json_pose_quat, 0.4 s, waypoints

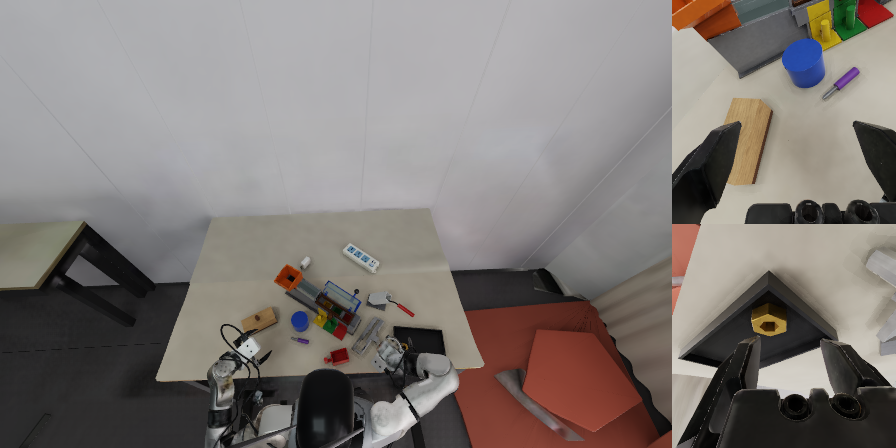R 256 -225 55, 35 -35 -87, 72 69 1, 43. L 232 250 132, 69 -44 -57, -69 -64 -34, 82. Camera -47 -39 1093, 65 4 -76, 3 -100 -3
{"right": {"position": [0.256, -0.225, 0.055], "rotation": [0.239, 0.379, 0.889, -0.096], "gripper": 0.043}, "left": {"position": [0.232, 0.250, 0.132], "rotation": [0.033, 0.777, -0.425, 0.463], "gripper": 0.082}}

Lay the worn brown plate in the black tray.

{"right": {"position": [0.302, -0.071, 0.109], "rotation": [0.203, 0.313, 0.928, -0.020], "gripper": 0.030}}
